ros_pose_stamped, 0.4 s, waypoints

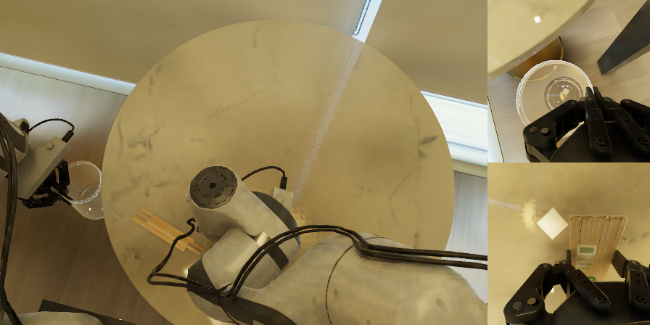R 255 36 80, -11 -12 -99, -99 -5 11, 60. L 296 454 -35, -18 -44 -88, -94 34 2, 5. Camera 116 -9 1099, 31 8 -95, 24 -97 0
right_pose: {position: {x: 0.2545, y: 0.0365, z: 0.0802}, orientation: {x: 0.725, y: -0.684, z: 0.004, w: 0.082}}
right_gripper: {position: 0.0597}
left_pose: {position: {x: 0.2965, y: 0.4543, z: -0.0353}, orientation: {x: 0.561, y: -0.791, z: 0.131, w: 0.206}}
left_gripper: {position: 0.0046}

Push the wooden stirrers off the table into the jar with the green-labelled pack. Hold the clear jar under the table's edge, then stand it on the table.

right_pose: {position: {x: 0.2149, y: 0.0163, z: 0.0678}, orientation: {x: 0.584, y: -0.793, z: 0.114, w: 0.131}}
right_gripper: {position: 0.0206}
left_pose: {position: {x: 0.2841, y: 0.4484, z: -0.0326}, orientation: {x: 0.579, y: -0.782, z: 0.136, w: 0.188}}
left_gripper: {position: 0.0004}
